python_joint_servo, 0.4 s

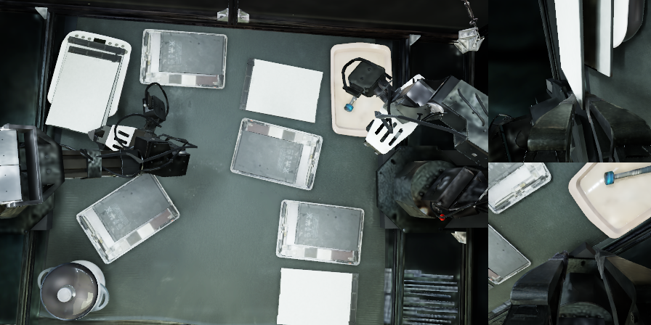R joints -41 -29 42 1 76 0, 125 -319 164, 0 -1 -100, 76 -65 0, 26. L joints 8 33 20 26 101 -73, 117 276 65, 32 87 -39, -14 -36 -92, 6. Camera 6 -12 840, 7 -6 -100, 0 -100 6
right.servo_j([-0.724, -0.500, 0.732, 0.016, 1.325, -0.008])
right.gripper.move(0.026)
left.servo_j([0.137, 0.569, 0.350, 0.451, 1.763, -1.283])
left.gripper.move(0.006)

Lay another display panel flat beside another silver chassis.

right.gripper.move(0.027)
left.servo_j([0.071, 0.660, 0.290, 0.574, 1.994, -1.250])
left.gripper.move(0.000)
